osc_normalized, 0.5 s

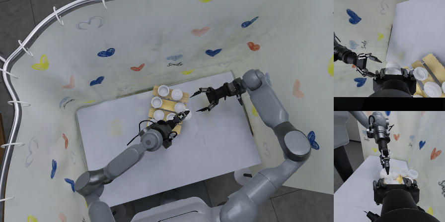R 489 -259 285, -3 85 -53, 98 13 15, 75. L 454 -201 253, 32 -69 -65, -22 61 -76, 61. Camera 245 -47 1587, 19 -5 -98, -27 -96 0

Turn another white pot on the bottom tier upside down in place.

[0.034, -0.076, 0.064, 0.290, 0.140, -0.258, -0.69, 0.195, -0.047, 0.114, -0.256, 0.222, 0.123, -0.12]
